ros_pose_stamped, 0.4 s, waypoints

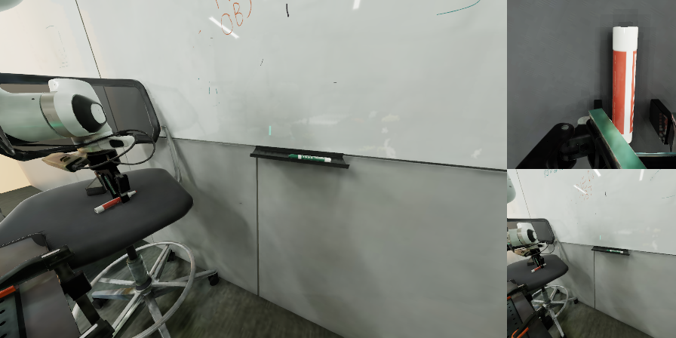R 365 327 14, 4 0 -100, -19 98 -1, 47. Camera 249 -316 302, 75 55 -38, 59 -81 -2
pose: {position: {x: 0.3649, y: 0.3274, z: 0.0138}, orientation: {x: -0.094, y: 0.995, z: -0.002, w: 0.021}}
gripper: {position: 0.0465}

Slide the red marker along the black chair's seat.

pose: {position: {x: 0.3640, y: 0.3347, z: 0.0486}, orientation: {x: -0.109, y: 0.994, z: 0.004, w: 0.026}}
gripper: {position: 0.0457}
